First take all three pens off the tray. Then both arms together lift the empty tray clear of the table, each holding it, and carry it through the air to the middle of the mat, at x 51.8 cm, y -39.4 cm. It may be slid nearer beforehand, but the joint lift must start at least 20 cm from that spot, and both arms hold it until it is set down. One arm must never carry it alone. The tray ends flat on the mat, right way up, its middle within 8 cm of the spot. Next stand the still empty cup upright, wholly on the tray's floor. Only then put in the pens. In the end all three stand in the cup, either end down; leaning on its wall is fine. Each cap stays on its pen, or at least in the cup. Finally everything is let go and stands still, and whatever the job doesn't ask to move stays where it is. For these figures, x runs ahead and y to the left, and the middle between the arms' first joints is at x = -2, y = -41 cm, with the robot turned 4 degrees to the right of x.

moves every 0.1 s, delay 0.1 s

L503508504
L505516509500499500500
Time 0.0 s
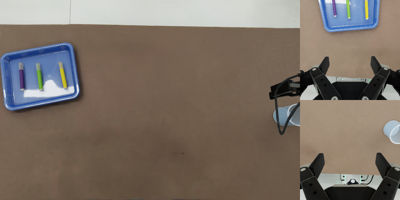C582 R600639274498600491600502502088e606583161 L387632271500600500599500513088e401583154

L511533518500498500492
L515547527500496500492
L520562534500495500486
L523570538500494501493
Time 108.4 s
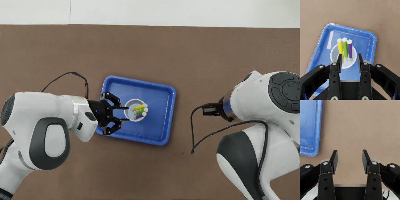C582 R558663264501600500600499507046e602582154 L479667263564577505508500400036e409583149

L440485496501501504500
L447491496500501504500
L460496497500501504500
L470498498500501504500
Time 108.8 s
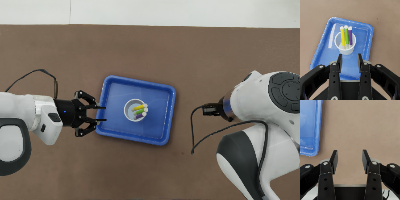C582 R558663264501600500600499507046e602582154 L463661261564576505508500400036e407582143

L481501499500501504500
L488504499499501504500
L492505500499501504500
L493505500500500505500
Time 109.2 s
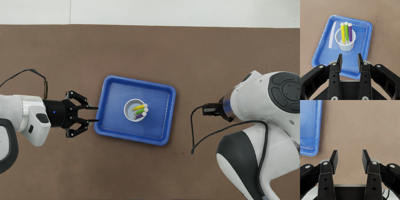C582 R558663264501600500600499507046e602582154 L460660261565576505507500400036e406582141

L493505501500500505500
L493505501500500505500
L493505501500500504500
L493505501500500504500
L493505501500500504500
L493504501500500504500
L493504501500500504500
L494503501500500504500
L495503501500500504500
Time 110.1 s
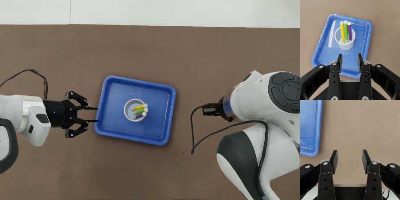C582 R558663264501600500600499507046e602582154 L459661261564577505507500400036e406582141

L496503501500500503500
L496502502
L496502502
L496502502
L496502502
L496502502
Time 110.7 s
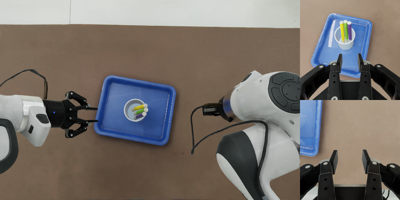C582 R558663264501600500600499507046e602582154 L459661261563577505507500400036e406582141

L497502502
L499501502
hold
hold
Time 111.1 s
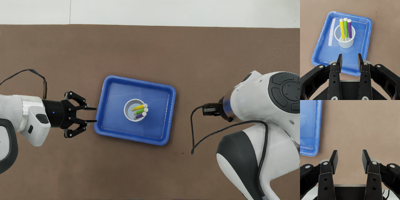C582 R558663264501600500600499507046e602582154 L458662260562578504506501400036e406582141

L500499502
L500499502
L500499502
L500499502
L501499502
L501499502
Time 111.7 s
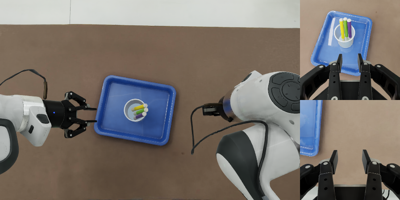C582 R558663264501600500600499507046e602582154 L458662260562579504506500400036e406582141

L501499502
L500499502
L500499502
L500499502
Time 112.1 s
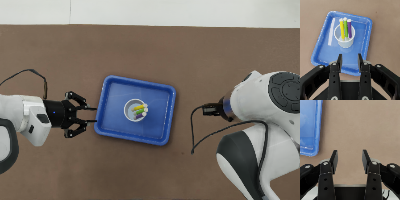C582 R558663264501600500600499507046e602582154 L458662260562579504507500400036e406582141

hold
hold
hold
hold
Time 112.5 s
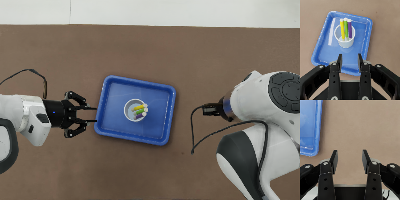C582 R558663264501600500600499507046e602582154 L458662261562579504507500400036e406582141

hold
hold
hold
hold
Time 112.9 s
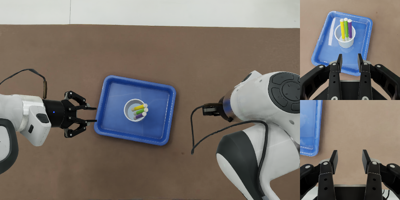C582 R558663264501600500600499507046e602582154 L458662261562579505507500400036e406582141

done
